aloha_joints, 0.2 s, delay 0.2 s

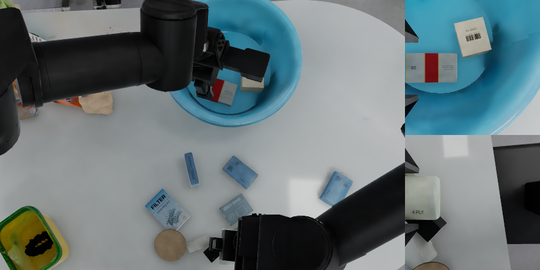R joints -81 -27 137 -134 32 33 52, 166 -47 44, 1 10 -99, 6 99 10, 64. L joints -85 17 -108 -79 25 39 -45, 519 15 113, 12 -17 -98, -95 26 -16, 64. Camera 156 17 848, 30 2 -95, 5 -100 0
[-1.483, 0.305, -1.888, -1.375, 0.429, 0.680, -0.779, 0.60, -1.412, -0.467, 2.392, -2.332, 0.552, 0.584, 0.915, 0.60]

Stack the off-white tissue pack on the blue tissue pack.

[-1.604, 0.395, -1.854, -1.562, 0.463, 0.772, -0.829, 0.61, -1.409, -0.465, 2.394, -2.328, 0.553, 0.579, 0.912, 0.41]
